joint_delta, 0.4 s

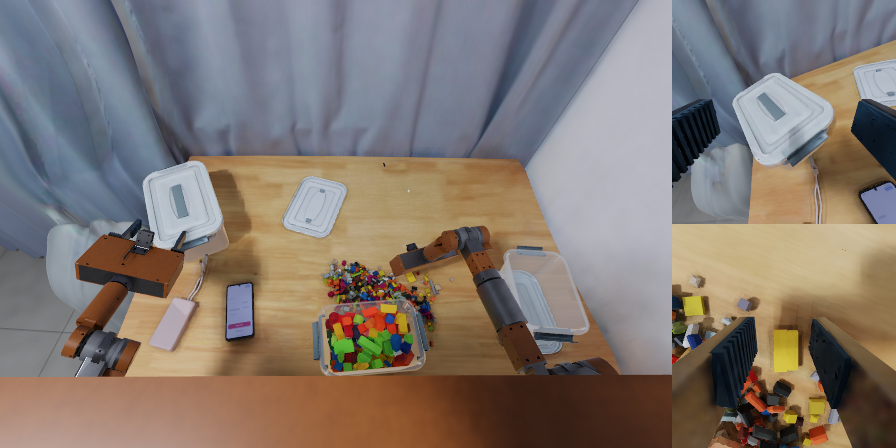R joints 120 -87 -104 -59 12 71 -8, 504 -222 46, 26 9 -96, 30 -95 0, 34. L joints -64 -82 106 -129 30 38 -10, 460 400 313, 93 2 -37, -11 -94 -33, 88. Torso joints 359. Base. Camera 64 -2 920, 57 0 -83, 0 -100 0

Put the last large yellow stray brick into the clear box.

R485506498486506487498499 B500500500
